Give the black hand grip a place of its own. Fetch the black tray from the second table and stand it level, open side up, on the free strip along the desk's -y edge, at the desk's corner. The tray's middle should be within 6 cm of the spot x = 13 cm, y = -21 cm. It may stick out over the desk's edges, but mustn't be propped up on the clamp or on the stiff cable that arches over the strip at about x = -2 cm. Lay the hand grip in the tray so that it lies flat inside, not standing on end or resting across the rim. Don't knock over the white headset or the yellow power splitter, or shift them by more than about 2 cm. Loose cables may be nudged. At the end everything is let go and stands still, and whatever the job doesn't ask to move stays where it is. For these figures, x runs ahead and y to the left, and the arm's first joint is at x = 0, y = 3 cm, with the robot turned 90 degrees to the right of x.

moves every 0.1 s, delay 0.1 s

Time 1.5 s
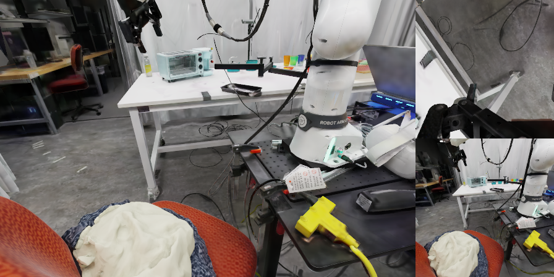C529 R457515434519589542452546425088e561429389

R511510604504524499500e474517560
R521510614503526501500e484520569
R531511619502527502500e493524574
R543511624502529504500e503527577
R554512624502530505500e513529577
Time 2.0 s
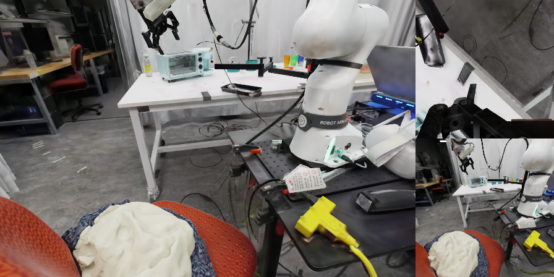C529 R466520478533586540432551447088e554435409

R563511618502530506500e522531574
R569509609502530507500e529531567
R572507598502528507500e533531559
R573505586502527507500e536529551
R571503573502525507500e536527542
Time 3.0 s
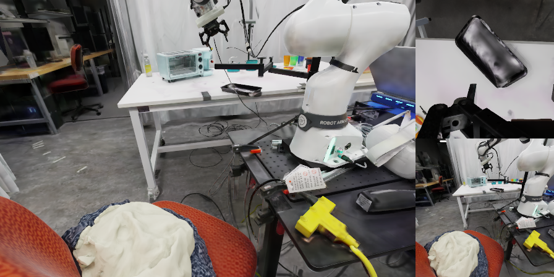C529 R518527544539589522408540499088e575451443

R504496503501504500500
R501496499
R501495499
R503496500
R504496500
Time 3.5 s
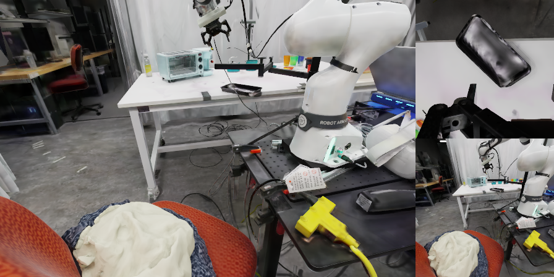C529 R519527545538590522408539502088e577452445

R503497501
R501498501
hold
hold
hold
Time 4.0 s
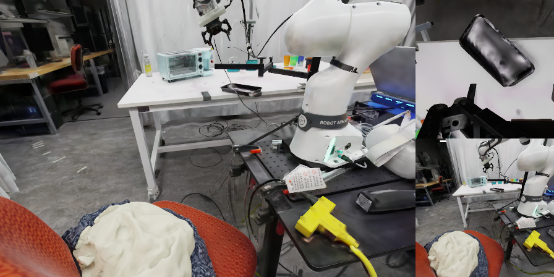C529 R520526545540589521408540504088e577453445

hold
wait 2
R499504506501502501500e499504504
R498517524503507506500e498516514
R498538548506515513500e496534528
R499565573509524519500e492555540
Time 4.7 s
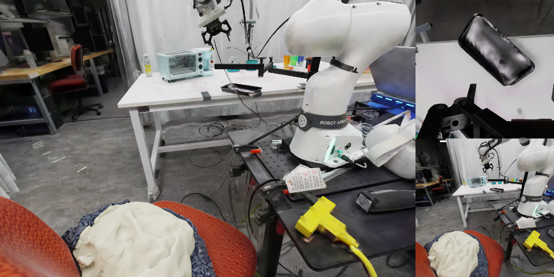C529 R520527548539590521408538508088e577456447

R502593590511531522500e487576548
R500577570508523517500e488564538
R503589568509525516500e483574536
R506593565512527515500e479578529
R511597564514529513500e475582524
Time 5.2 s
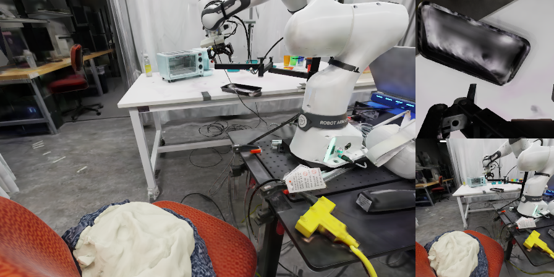C529 R524556572527594521411517541088e574476460

R513592555513526510500e475578518
R509569541511519507500e477562511
R502537527508511504500e483539505
R497509519506505503500
R495493514505502502500
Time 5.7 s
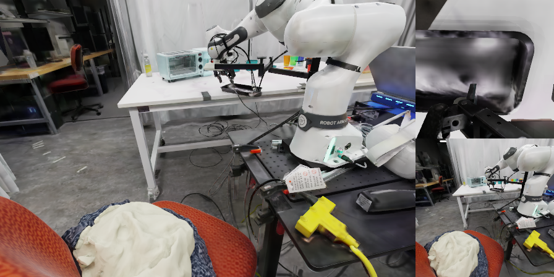C529 R530587585525594524424504565088e569498466

R495489511504500502500
R497492508503499501500
R497495506
R498497505
R499498503
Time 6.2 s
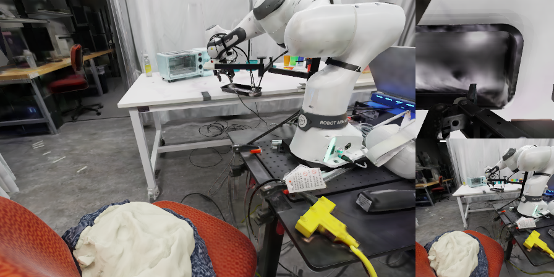C529 R529585587524593526425501566088e567500466

hold
hold
hold
hold
hold
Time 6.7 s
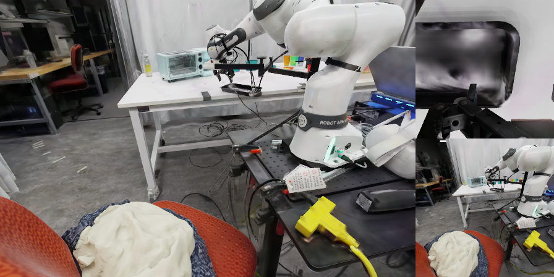C529 R528585588524593527425500566088e567500466

hold
hold
R500507499499500500460
R501515499499500500460
R500521500499500500460
R499526500499501501466
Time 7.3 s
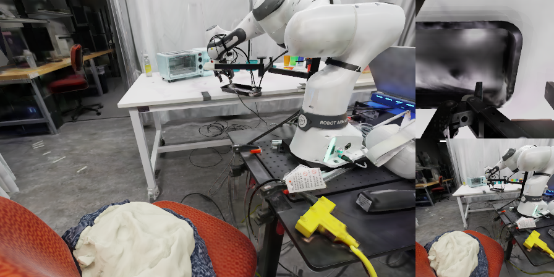C529 R529586588525593527424501565071e567500466

R498522501499501502460
R498516502500501502460
R498510503500501502460
R499506503500501502463
R499505503500501502473
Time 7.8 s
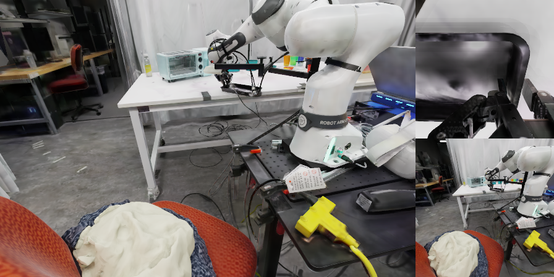C529 R529590588525593527424502565022e566503466

R498505502500501501483
R498506501500501501488
R498506501499500501488
R498506500499500501488
R498506499
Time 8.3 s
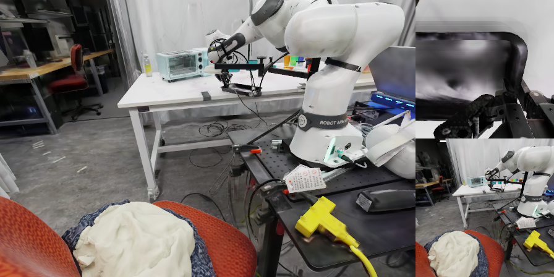C529 R529590589525593527424501566013e566504466

R499505498
R499505497
R499505497
R499494496
R499482496
R499461496
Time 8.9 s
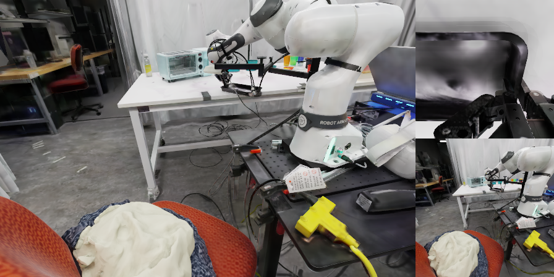C529 R529590589525593528424501566013e565504466

R500441496
R501424495497500499490
R502415492497500498490
R497415484496496496490
R492419477495492495492
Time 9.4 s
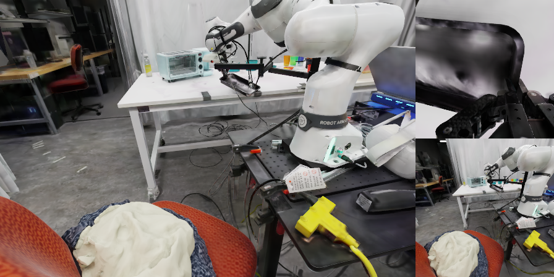C529 R527572591524593528425499566008e565497465

R484427464494486493492
R479433455493482491492
R487452459494486492492
R499469468495491493492
R510484477496496494492
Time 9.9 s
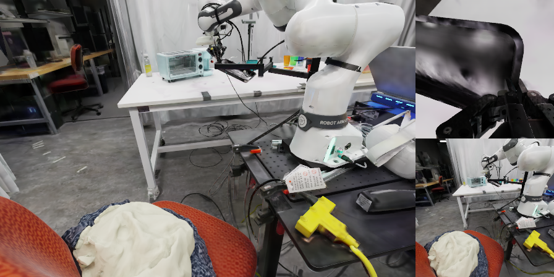C529 R517550584522593529415504553008e565485462

R515492483497498495492
R514493485497499496492
R512490487498499496492
R508489487498499497492
R502492487498498497492
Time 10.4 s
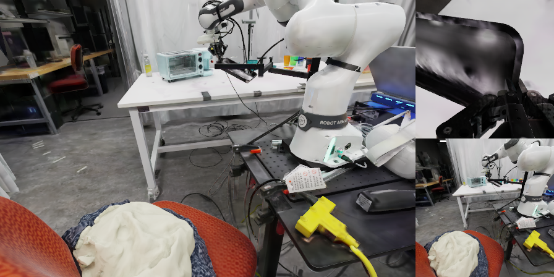C529 R521548582524593527415507552008e567481461

R497497488498498498492
R495503492
R496505497
R499505501
R500503503
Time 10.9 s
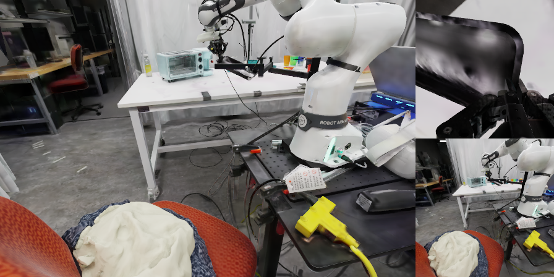C529 R521546578526593526414510550008e568477460

R500502504
R499501504
R498501503
R498501503
R498501503
R498501503
R498501503
R498501503
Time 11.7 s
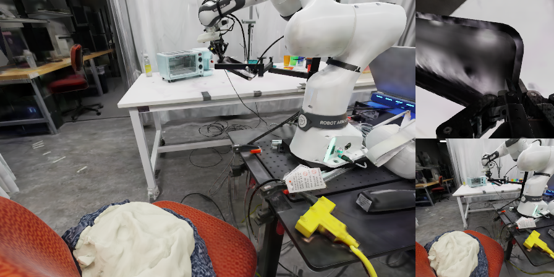C529 R521547578526593526414511550008e569477460

R497501503
R497500502
R496500502
R497500501
hold
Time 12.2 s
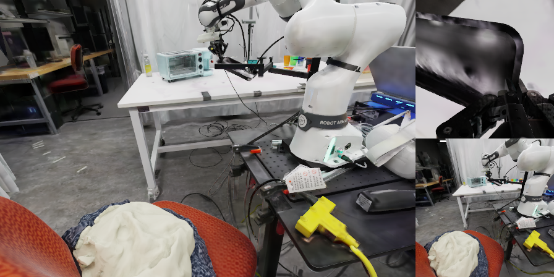C529 R521547579526593526414510550008e568478460

hold
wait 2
R497500498e500498499
R485501490500498499492e498495497
R466502478500495499492e495489494
R446505461499491499492e492482491
